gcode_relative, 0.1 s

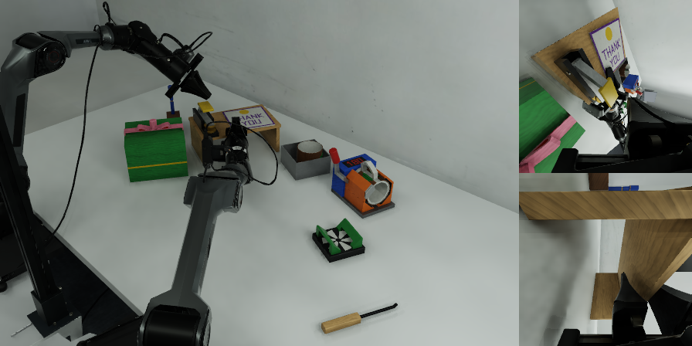R 557 164 80, 68 73 0, 0 0 100, 23. L 492 203 196, 44 -63 -64, 35 -54 77, 0. Camera -274 -748 738, 60 59 -54, 70 -71 -1

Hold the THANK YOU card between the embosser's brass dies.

T1 G91 G1 X-0.6 Y-1.3 Z0.0 A0.0 B0.0 C0.0 S22.6
